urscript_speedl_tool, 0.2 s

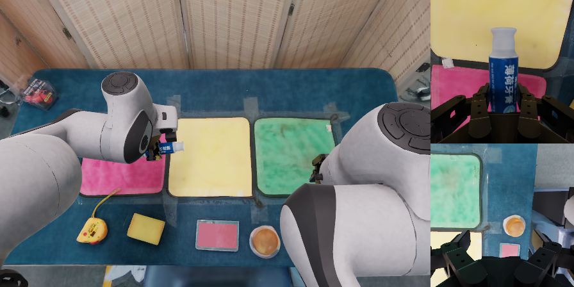R 204 570 120, 3 100 -2, 2 -2 -100, 85. L -194 750 318, 0 100 -1, 12 -1 -99, 35. Camera 859, -2 91 41, 100 2 0

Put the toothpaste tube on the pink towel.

speedl(in_tool([0.000, 0.000, 0.000, 0.00, 0.00, 0.00]), a=5) # right
rq_move(0) # right
speedl(in_tool([-0.132, -0.044, 0.012, 0.00, 0.00, 0.00]), a=5) # left
rq_move(254) # left
